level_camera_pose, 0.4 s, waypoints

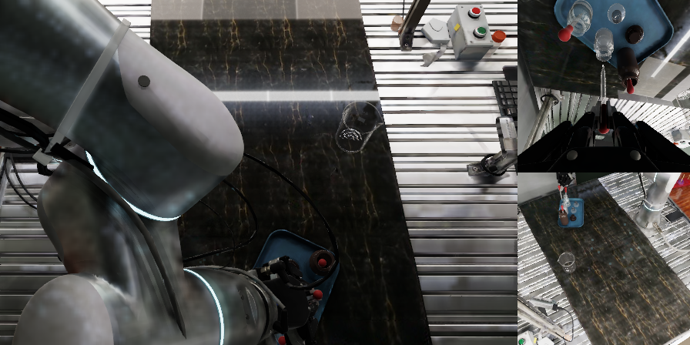R 78 623 36, 49 86 13, -28 1 96, 6. Camera 837, -1 93 37, 100 1 0
R520656259549586513472501596006

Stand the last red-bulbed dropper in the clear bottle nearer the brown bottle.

R518661256547588512473502596000
